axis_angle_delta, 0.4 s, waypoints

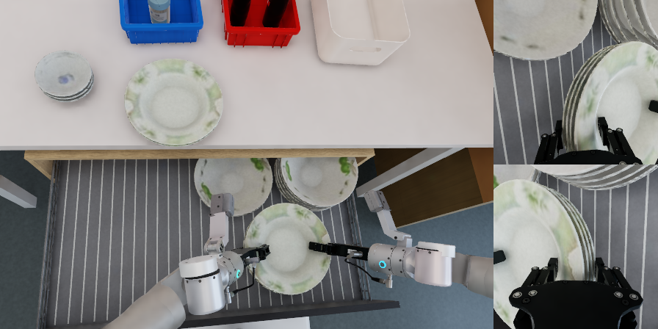R 228 -128 -92, 23 51 -83, 1 -86 -52, 42. L 225 32 -96, 27 -50 -83, 2 -85 52, 44. Camera 150 195 728, 32 -18 -93, -5 -98 17

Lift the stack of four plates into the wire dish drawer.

right position: -1.5 -0.9 -4.3; rotation: -0.39 0.69 0.61 0.4; gripper: 2.5
left position: -1.5 -1.2 -4.3; rotation: 0.16 0.94 -0.29 0.5; gripper: 2.5
